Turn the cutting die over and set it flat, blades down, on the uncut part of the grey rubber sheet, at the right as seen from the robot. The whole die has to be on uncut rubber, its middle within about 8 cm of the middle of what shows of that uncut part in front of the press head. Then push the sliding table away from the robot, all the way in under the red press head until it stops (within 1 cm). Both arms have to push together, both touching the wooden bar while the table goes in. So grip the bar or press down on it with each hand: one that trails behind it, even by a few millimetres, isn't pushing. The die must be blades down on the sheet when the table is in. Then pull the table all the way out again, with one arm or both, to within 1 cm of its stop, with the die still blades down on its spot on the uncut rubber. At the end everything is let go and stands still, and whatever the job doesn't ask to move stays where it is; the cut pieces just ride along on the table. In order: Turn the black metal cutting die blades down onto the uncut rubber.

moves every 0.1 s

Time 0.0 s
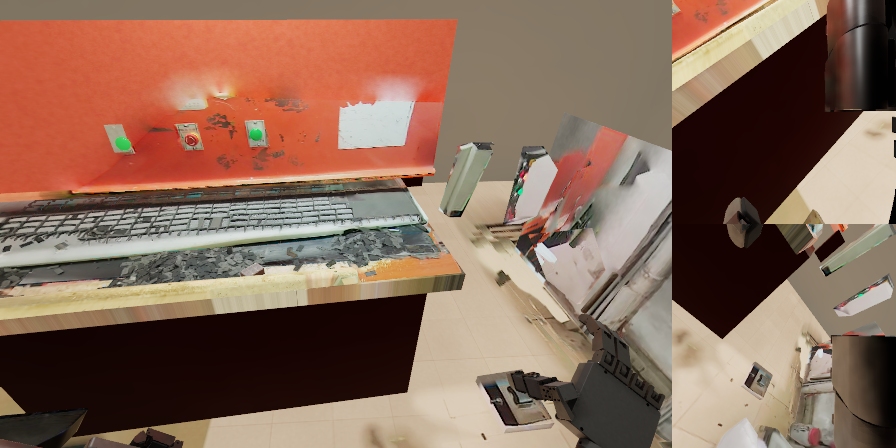C532 R614660352488572568401497486162e615630251 L398686327470535589595507530168e389634244 E500532

R494494499499496498460 L503492496498497497460
R487490498498492497460 L505484492496494494460
R481485496497488496460 L508476488495491491460
R478482496496485494460 L509471485493488489460
R477480496496484494460 L509469485493488489464
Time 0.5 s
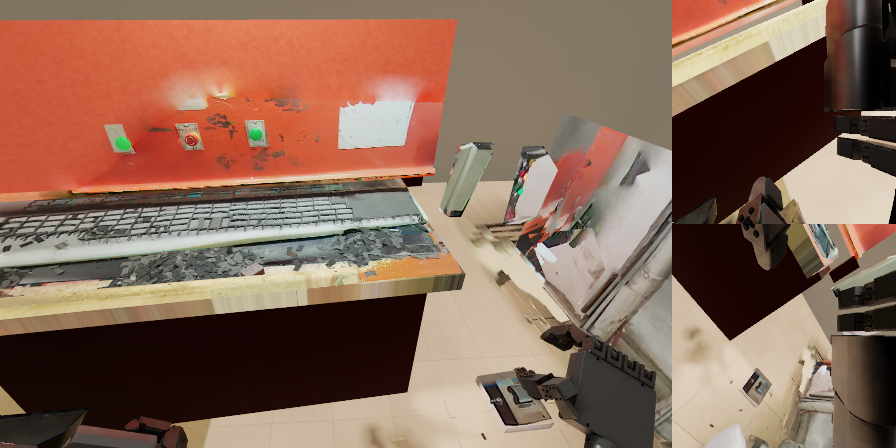C533 R606652351481576562406503467076e627627247 L402675321463548579590496544083e394635244 E500532

R478480495496485493474 L510469485494488489482
R477480495496485493491 L510469485494488488500
R477480496495485494500 L510469485493488488500
R477479496496485494500 L510469485493488489500
R478480496496485494500 L510470485494488489500
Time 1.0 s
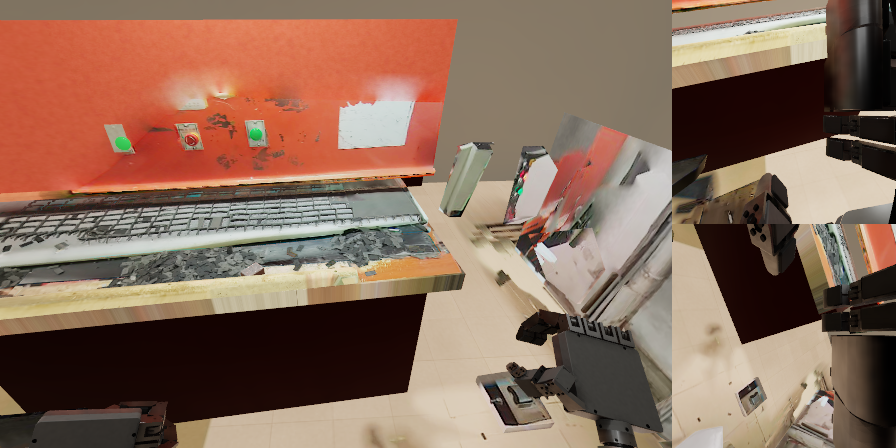C533 R593641348475584549420511441059e643620245 L409658312460567562574485565072e403635246 E500532

R477480496496484494500 L510470485494488489500
R478479496496485494500 L510470485493488489500
R479480496496486493500 L510470486493488489500e504500500
R478479496496485494500 L510470486494488489500e499501495
R477478496496484494500 L510471483494489489500
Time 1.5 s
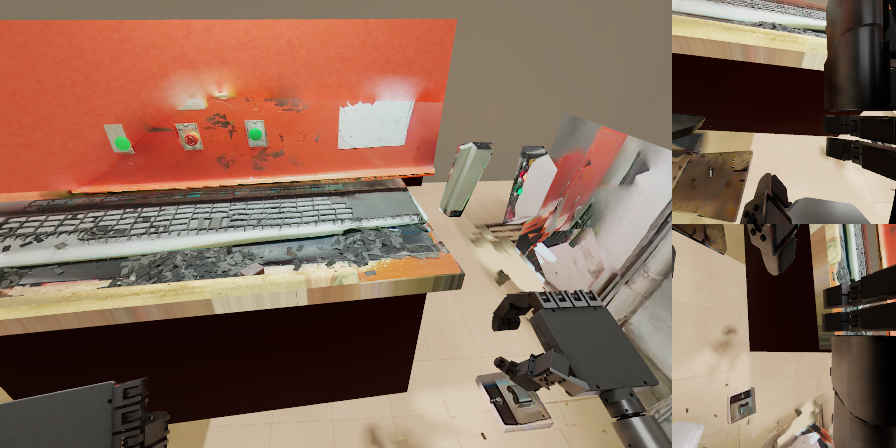C533 R581630345474590535443514419059e654609247 L415641304465583543553479582072e409634248 E500532

R478479497497485494500 L510470485494488489500
R478479497497485493500 L510470485493487489500
R478479497496485493500 L509470486493488489500e488497473
R477478497496485494500 L507474484493492487500e494486466
R487485499498492496500 L504483490496494494500
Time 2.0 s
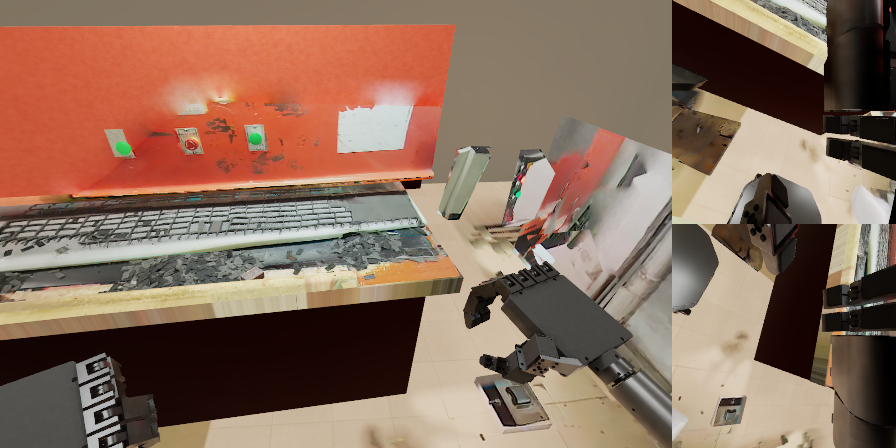C532 R571616344477595522467514407059e660594252 L422623299480594528532479592072e410627243 E500532

R497494501 L502495494498496502500
R490490498498493497500 L506486491496494495500
R489490498498493497500 L506485491495494496500
R488487499498492496500 L506483490495494494500
R489490498498493498500 L506484492496494496500
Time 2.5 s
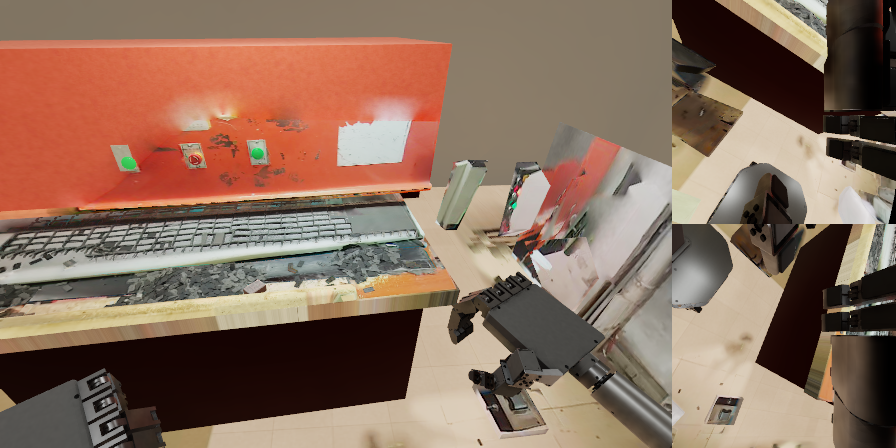C532 R563628341479596516479512403059e657595255 L422633293484597520521483596072e418628230 E500532

R486485499499491496500 L506482489496493494500
R488489499498493497500 L505484491496494495500
R490487501499494498500 L505486491495494497500
R487488498498492496500 L507483490495493494500
R492492499499495497500 L504488494497496497500
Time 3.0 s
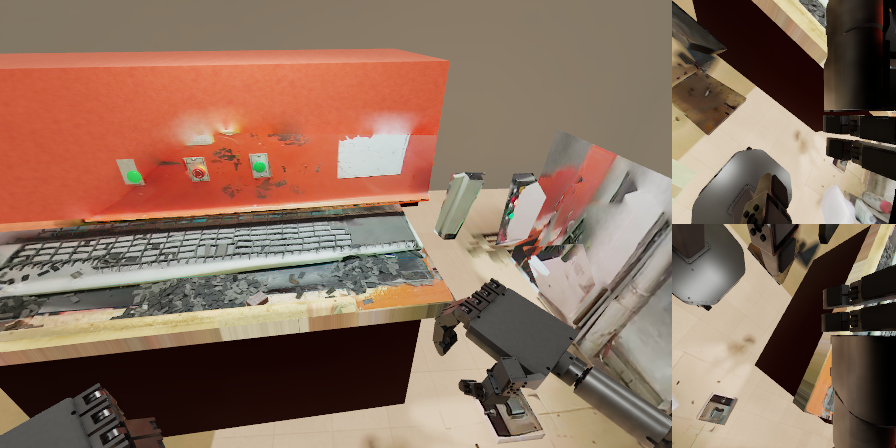C532 R558634340483598511492510401059e656594261 L425637287492599512507489599072e429624222 E500532

R496496500 L501496497
hold
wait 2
R495503500e497502504
R483511501497498501500e489506511
R466521500495496501500e479512521
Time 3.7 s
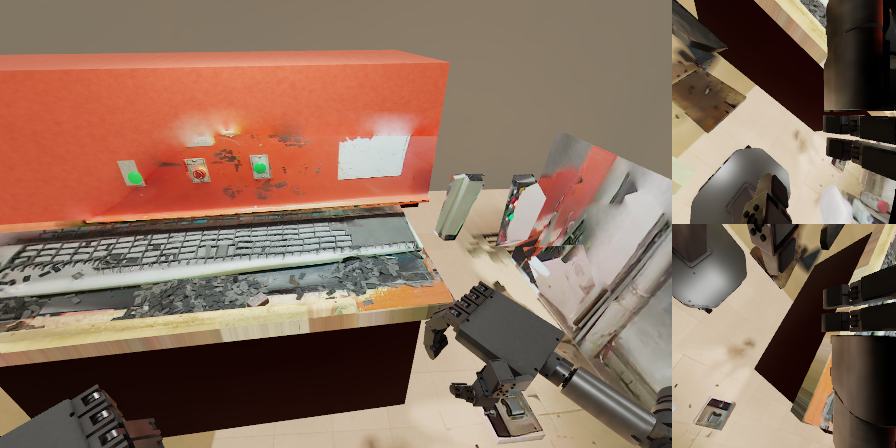C532 R553639340482598508495507400060e652596265 L425637287493599512507489599072e429623222 E500532

R451528498494494500500e468515529
R438532494493492500500e458516534
R429532491495490498500e449514536
R424530486496489497500e442510534
R423525483498488496500e438505530
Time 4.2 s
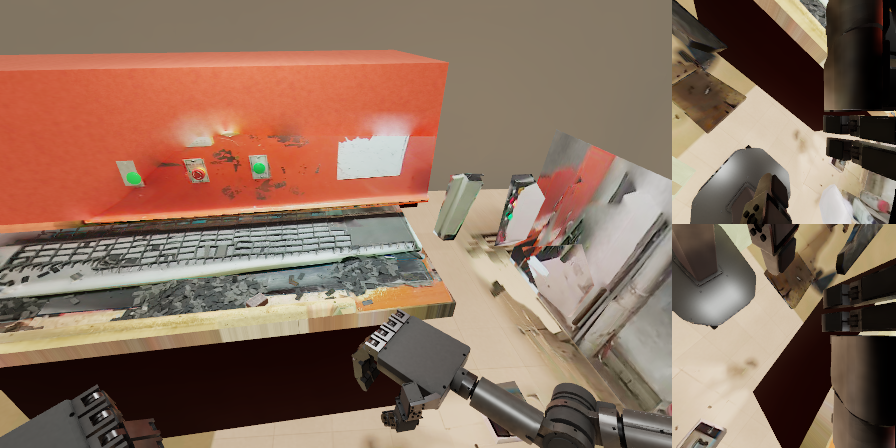C532 R519656335486599496511497401060e628602281 L425637287493599512507489599072e429623222 E500532

R427519482501489494500e438500524
R435513483503490494500e442497518
R446507484503491495500e450495511
R459502488504493497500e462494507
R475500492503496498500e477496503
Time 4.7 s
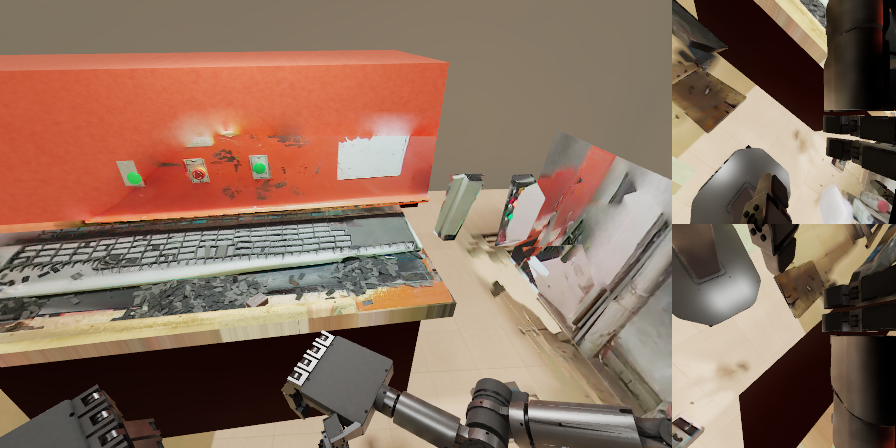C532 R491662327495600498526500404060e603602288 L425637287493599511507489599072e429623222 E500532

R491499497e491498501
R498499499
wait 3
B505500503
B510499505
B515498508
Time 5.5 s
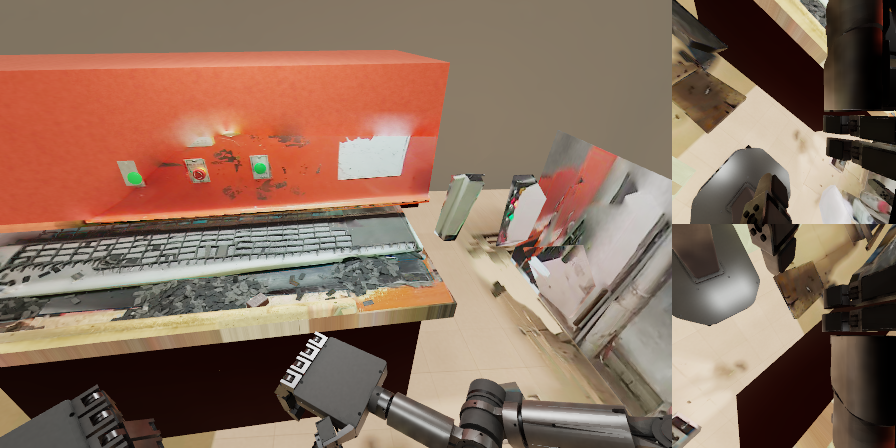C532 R489662331495600499527500404060e600602293 L424638292493599512507489599072e428624226 E500532

B518497509
B520497510
B520496511
B520496511
B520496511
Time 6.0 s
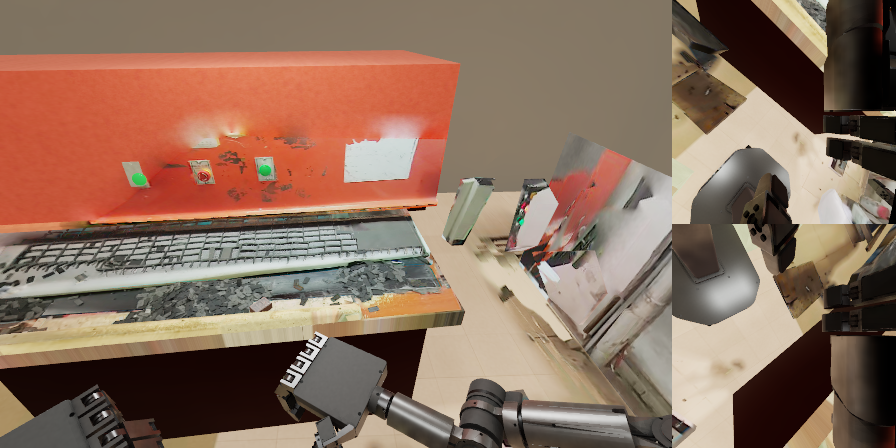C532 R490662328495600499528500404060e602602291 L425638288492599511506489599072e430624223 E500532

B520496511
B520496511
B520495511
B520495511
B520495511
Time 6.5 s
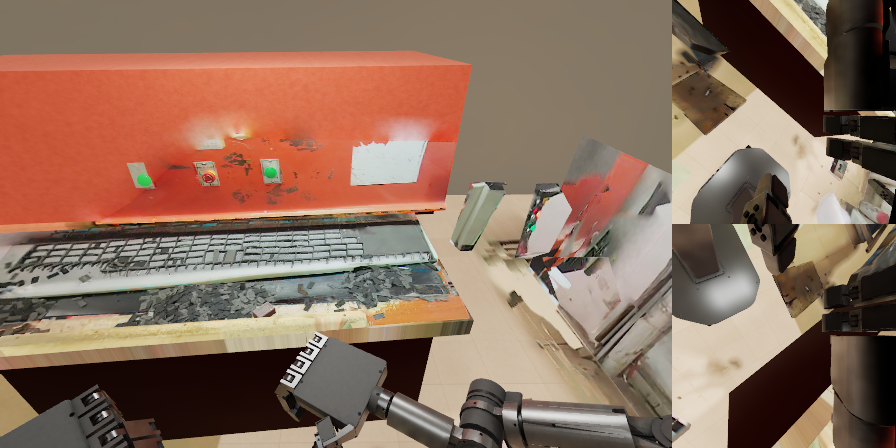C532 R487667331495600499527500404060e599606293 L422643292493599512507489599072e426629227 E500532

B519495511
B519496511
B519496511
B520496511
B520496511
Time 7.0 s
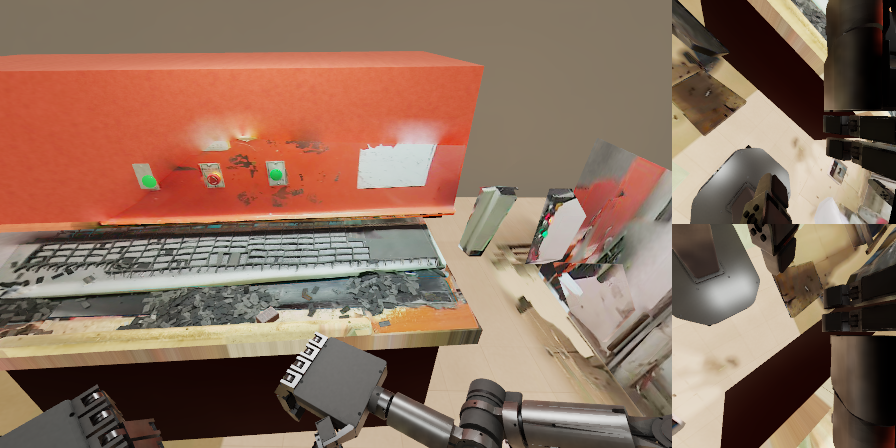C532 R489662331495600499527500404060e601602293 L424638292493599512507489599072e429624226 E500532

B520495511
B520495511
B520495511
B520496511
B520496511
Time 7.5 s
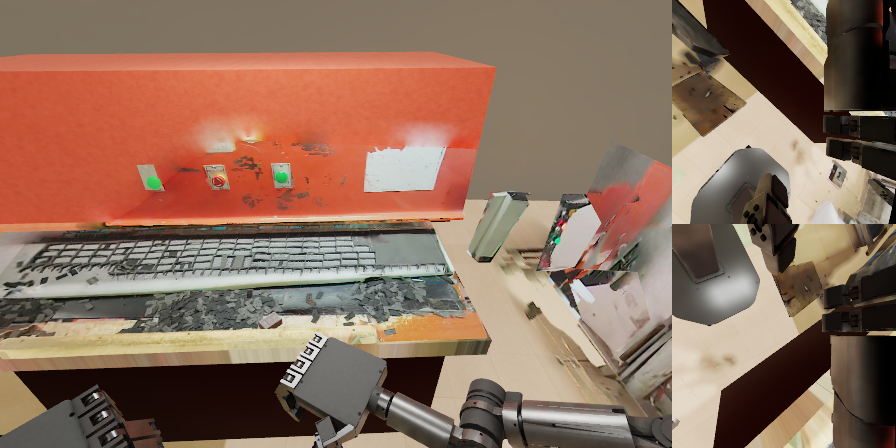C533 R493664333495600499527500404060e605604295 L428640294493599512507489599072e432626229 E500532

B520496511
B519495511
B519495511
B519495511
B520496511
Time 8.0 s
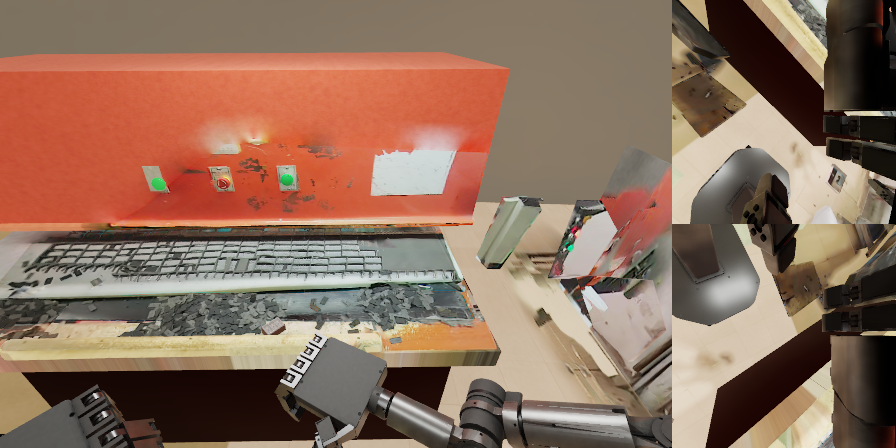C532 R490666329495600499527500404060e601605291 L425642291493599512507489599072e429628225 E500532

B520496511
B520496511
B520496511
B520496511
B520495511
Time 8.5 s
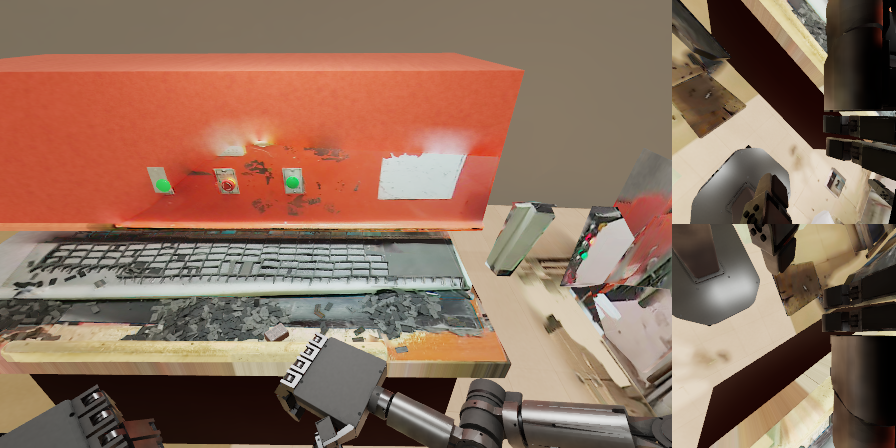C533 R490663333495600499526500403060e601603294 L425639295493599512508489599072e429625229 E500532

B519495511
B519495511
B519496511
B520496511
B520496511
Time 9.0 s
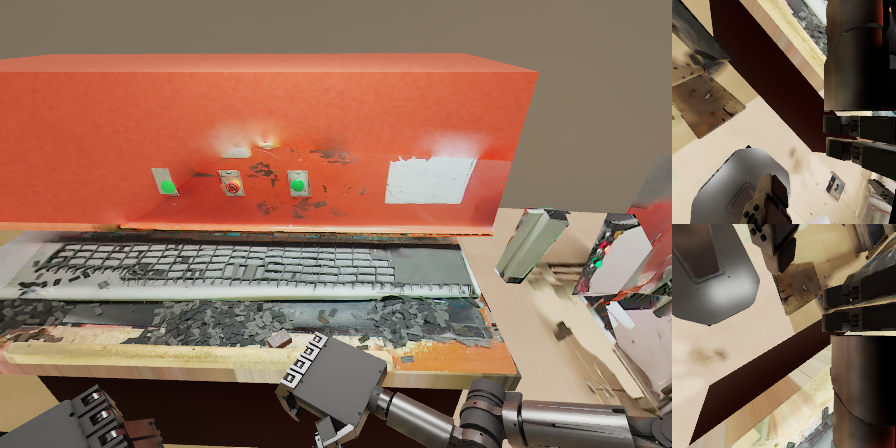C532 R489662327495600499526500403060e600601288 L424637289493599512508489599072e428624223 E500532

B520496511
B520496511
B520496511
B520496511
B520496511
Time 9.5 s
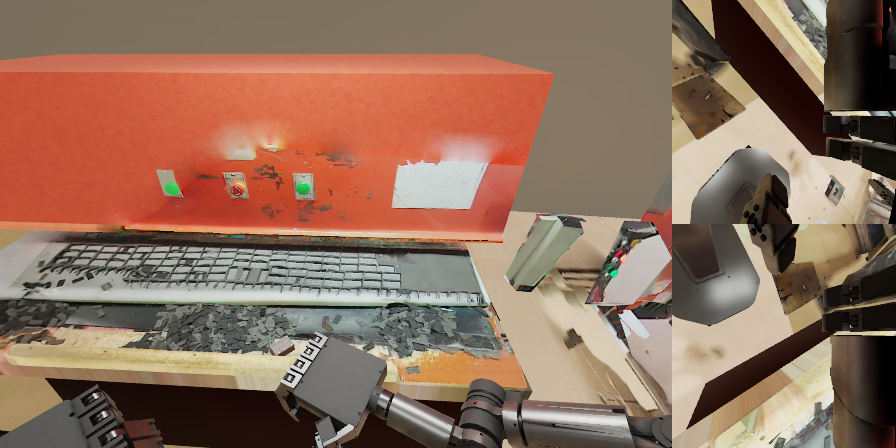C532 R493662331495600499528500404060e604602294 L428638292493599511506489599072e433624226 E500532

B520497511
B520497511
B519497511
B520497511
B520498511
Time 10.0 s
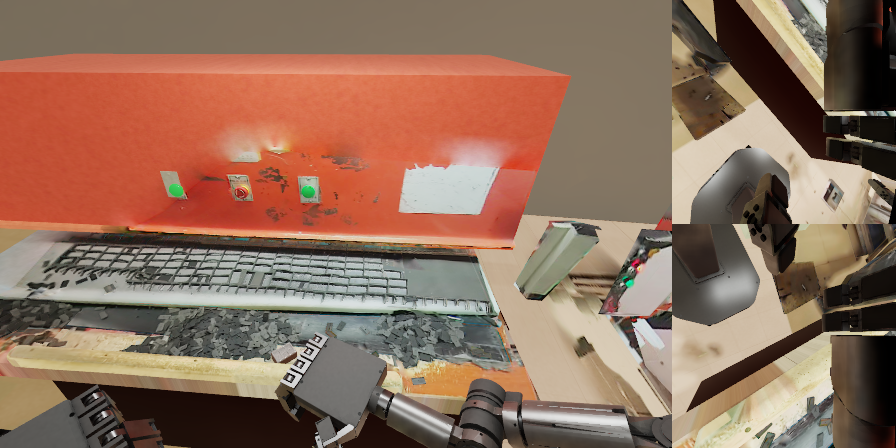C532 R488663331495600499528500404060e600603294 L424639292493599511506489599072e428625227 E500532

B520498511
B520498511
B520498511
B520498511
B520498511
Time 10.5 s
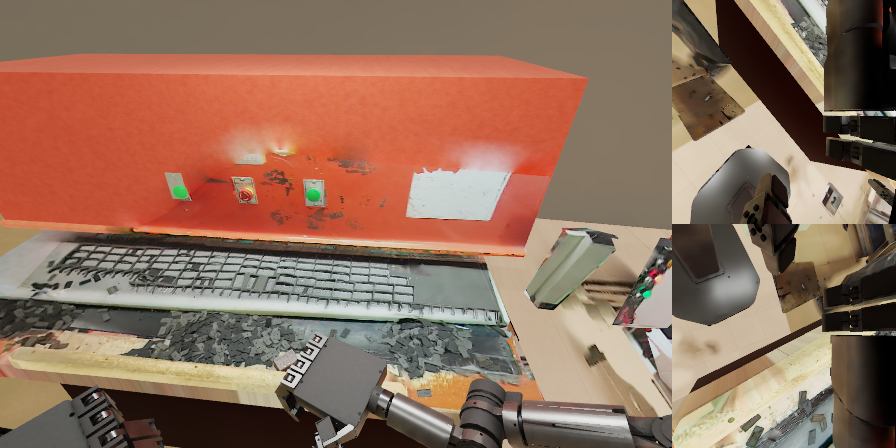C532 R490662330495600499527500404060e602602292 L425638291493599512507489599072e430624225 E500532

B520499511
B520499511
B520499511
B520498511
B520498511
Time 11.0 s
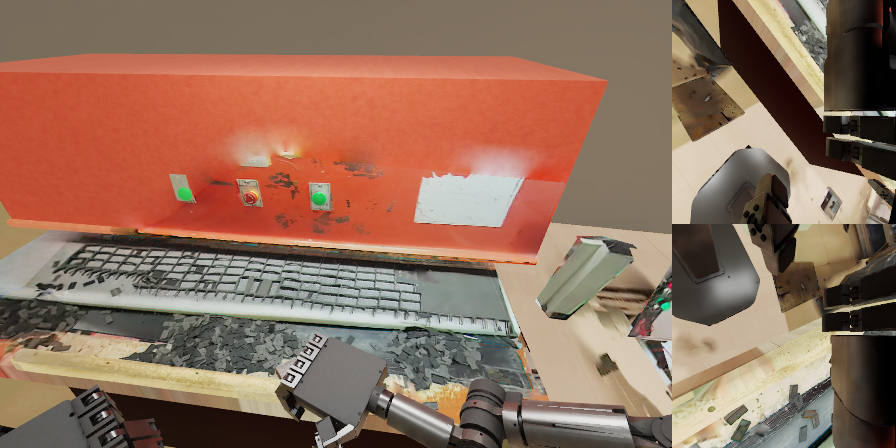C532 R491661330495600499527500404060e603600293 L426637291493599511507489599072e431623225 E500532

B520498511
B520498511
B521499511
B521499511
B521499511
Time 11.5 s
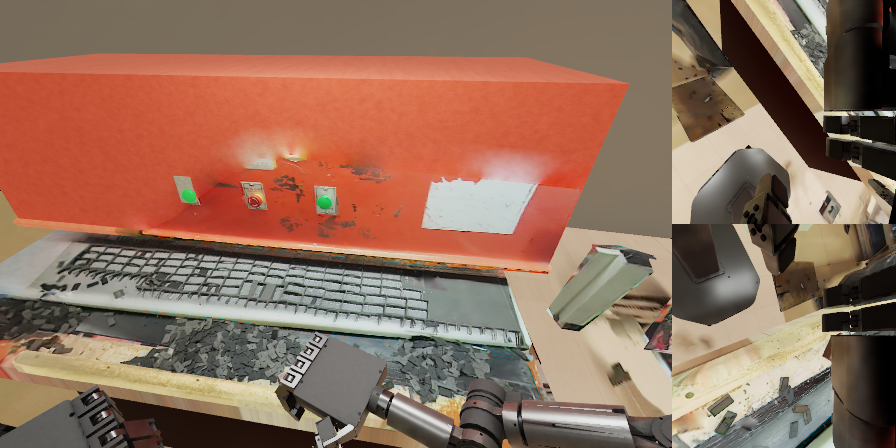C532 R489662331495600499525500403060e600601291 L424638293493599512509489599072e427624227 E500532

B520498511
B520498511
B520498511
B520498511
B520499511
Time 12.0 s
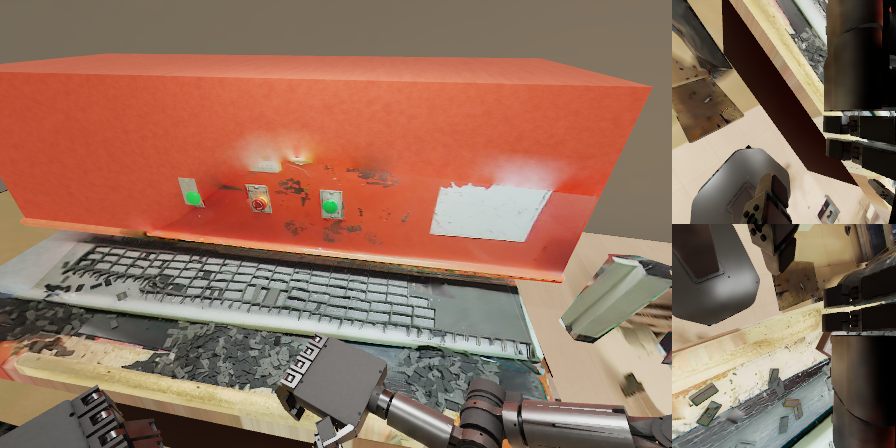C532 R491661329495600499527500404060e602601291 L426637290493599512507489599072e430623225 E500532

B520499511
B520499511
B521498511
B521498511
B521498511
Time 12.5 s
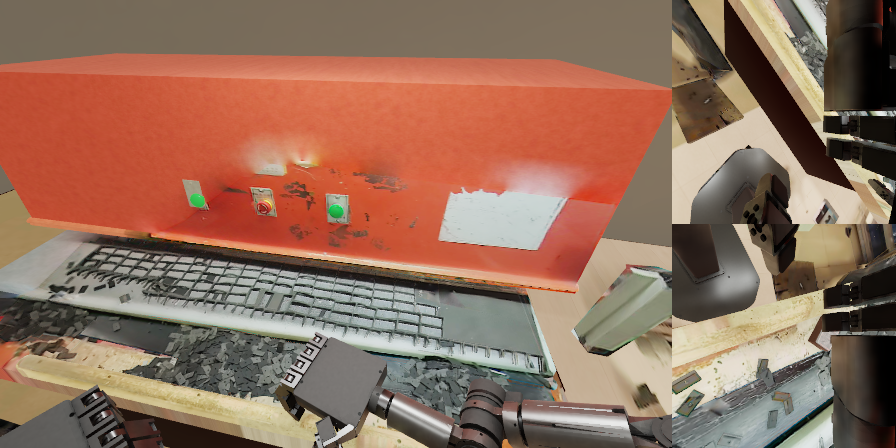C532 R489663330495600499527500404060e601603292 L424639292493599512507489599072e429625226 E500532

B521498511
B520498511
B520498511
B520498511
B520498511
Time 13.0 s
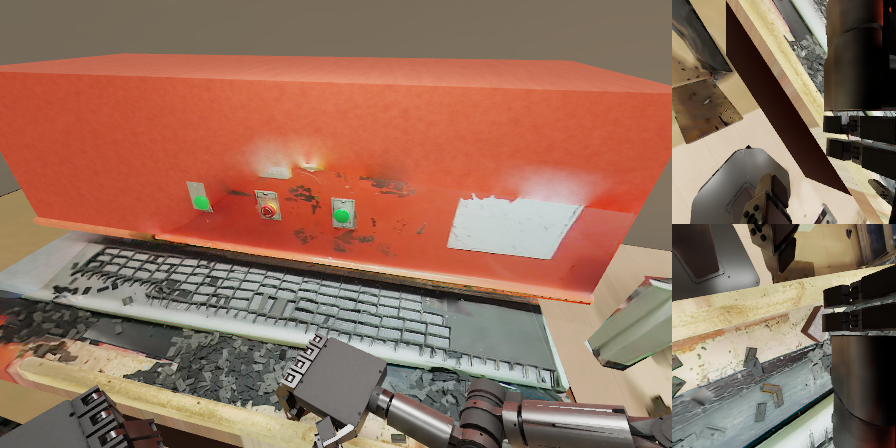C532 R490664330495600499527500404060e601604293 L425640291493599511507489599072e430626225 E500532

B520499511
B520499511
B521499511
B521498511
B521498512
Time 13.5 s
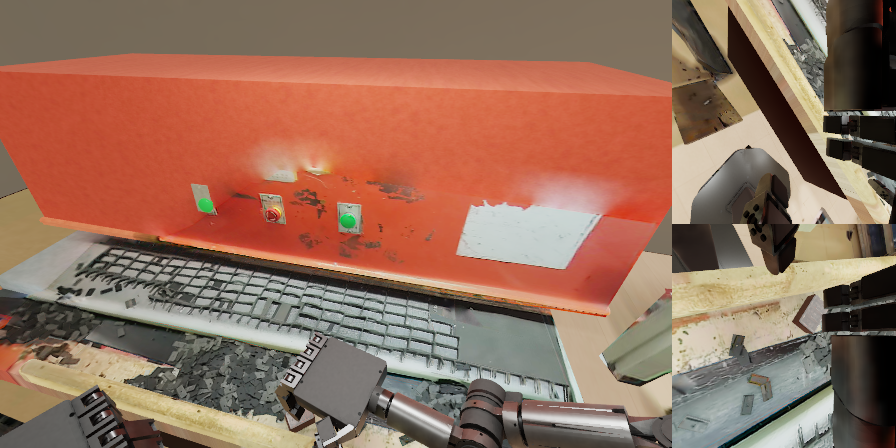C532 R487664331495600499527500404060e598604293 L422640293493599512507489599072e426626227 E500532

B521498511
B520498511
B520498511
B520498511
B520498511
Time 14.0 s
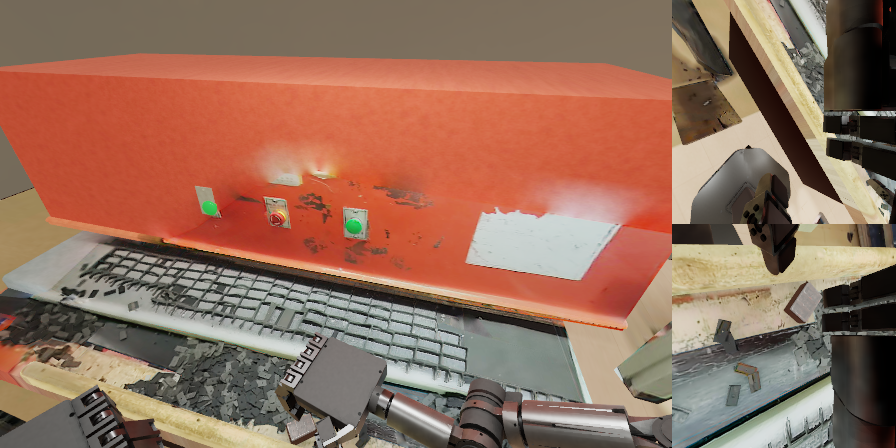C532 R492663330495600499527500404060e604603293 L428639291493599512507489599072e432625226 E500532

B520498511
B520498511
B521498511
B516499508
B511500505
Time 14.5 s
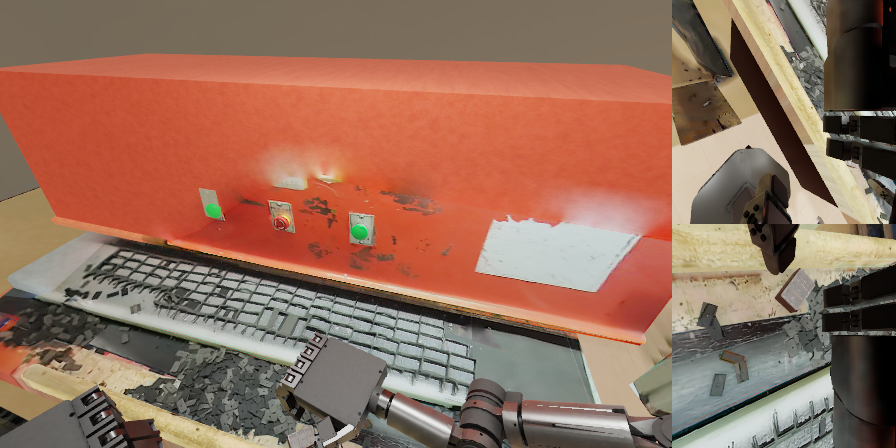C532 R489661329495600499527500404060e601601291 L425637290493599512507489599072e429623224 E500532

B506501503
hold
hold
hold
hold
E429613
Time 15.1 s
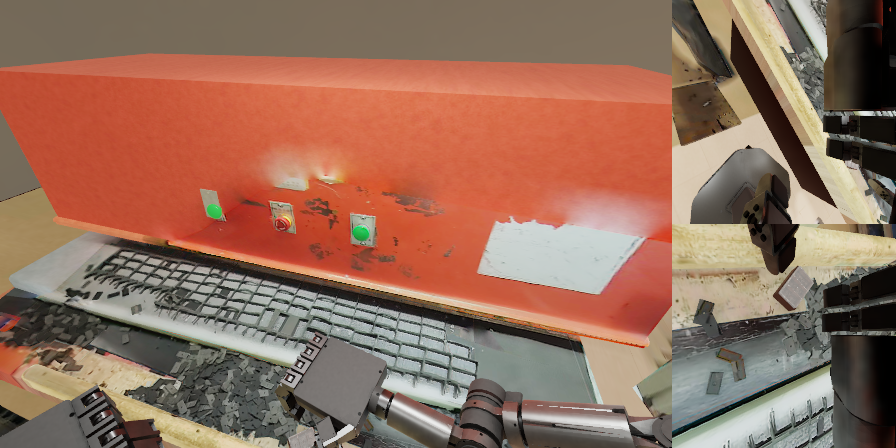C532 R490661329495600499527500404060e601601291 L425637290493599512507489599072e429623224 E499534

E429613
E471569
E497517
hold
hold
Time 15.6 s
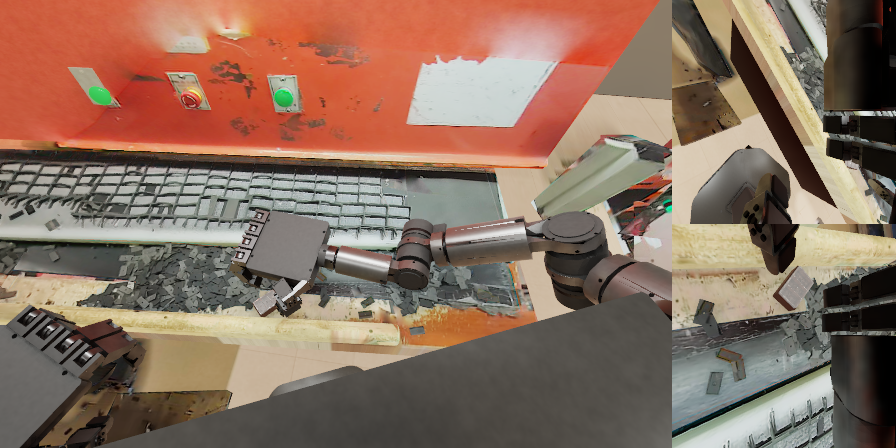C554 R466657323496600498548500412060e583597311 L412633270490599510484489598072e431619207 E486554

R498508502499502501500e495503495
R495523504497505502500e487512486
R496526503497506501500e486514483
R498512500499503500500e493506491
R499502499
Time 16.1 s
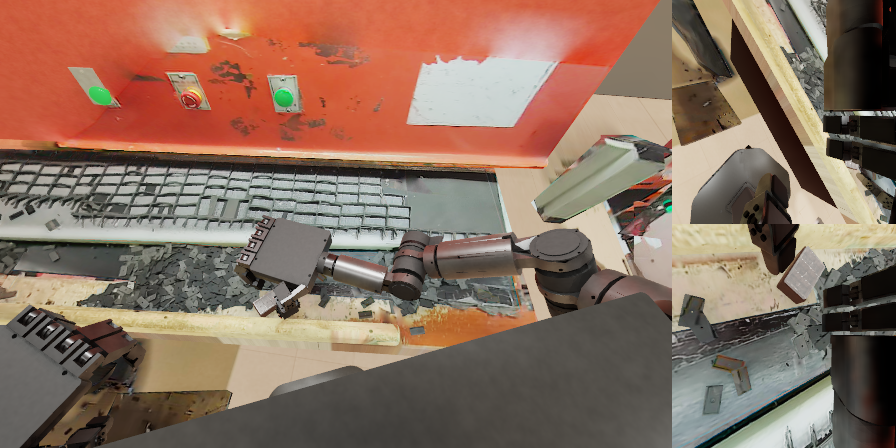C554 R466666325494600495542498409060e580601306 L412633270490599510484489598072e431619207 E486554

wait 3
R499500499
R499501499
R498501500
R498502499
R498502499
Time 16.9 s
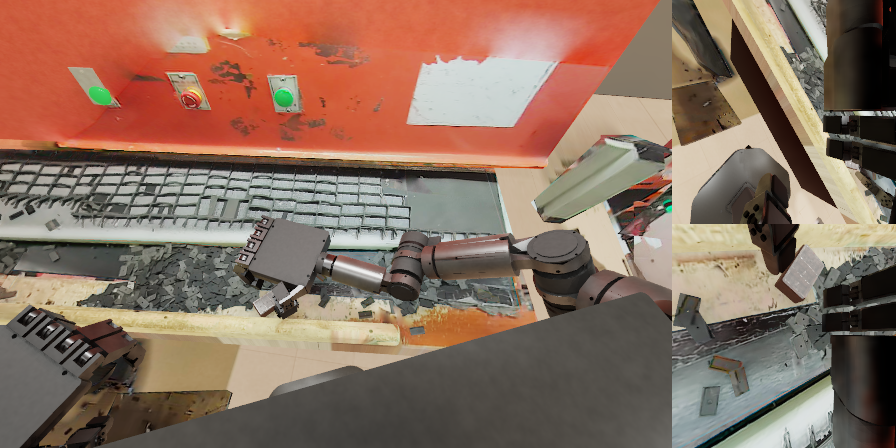C554 R465666325494600496542498409060e578601306 L412633270490599510484489598072e431619207 E486554

R499501499
R499501499500499501500
R498501499
R499502500
R500502500
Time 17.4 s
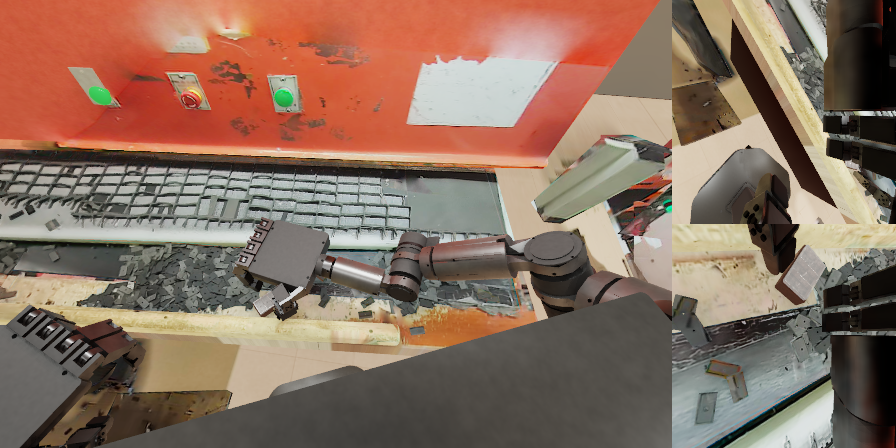C554 R464667324493600495542498409060e577601305 L412633270490599510484489598072e431619207 E486554

R500502500
R500502500
R500502499
R500502499
R500502500
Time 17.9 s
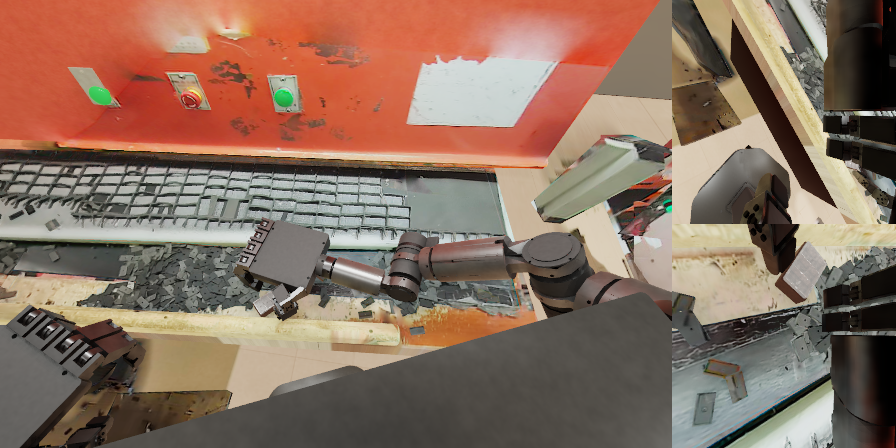C554 R464668325493600495542499409060e577601305 L412633270490599510484489598072e431619207 E486554

R500502500
R500502500
R500502500
R500502500
R500502499
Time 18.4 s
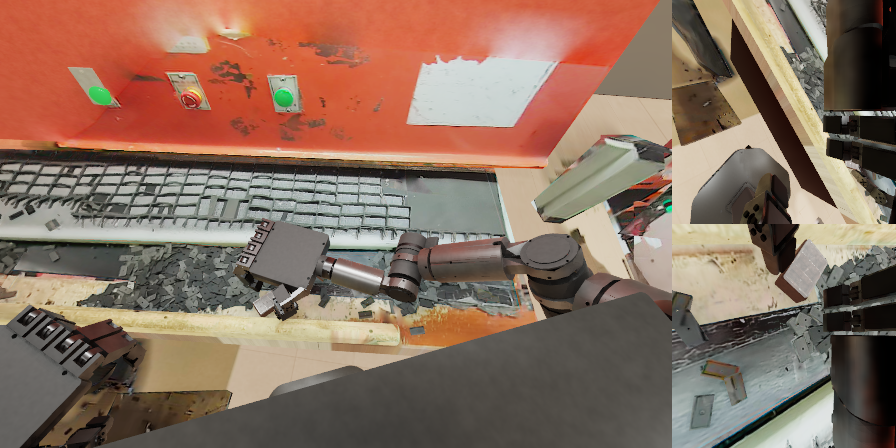C554 R464669325492600495542499409059e576601304 L412633270490599510484489598072e431619207 E486554

R500501499
R500502500
R499502500
R500502500
R500500500
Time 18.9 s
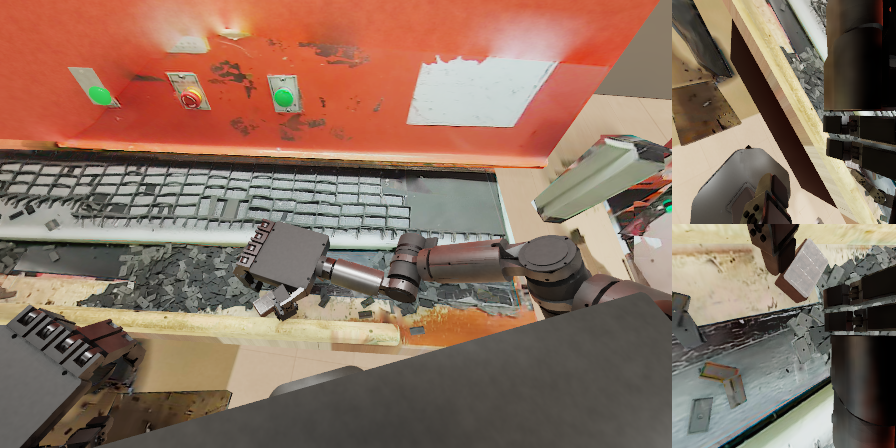C554 R464669325492600495542499409059e575602304 L412633270490599510484489598072e431619207 E486554

hold
hold
R501499500
R501498500
hold
hold
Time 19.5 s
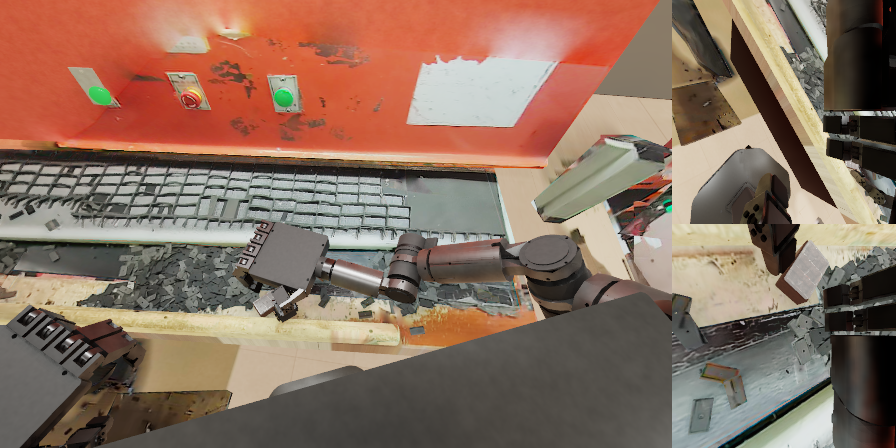C554 R464669324492600495543499410059e575601304 L412633270490599510484489598072e431619207 E486554

hold
R501500500503499499500
R501501500506497498500
R501502500507497498500
R502501500507497498500
R501501500504498498500
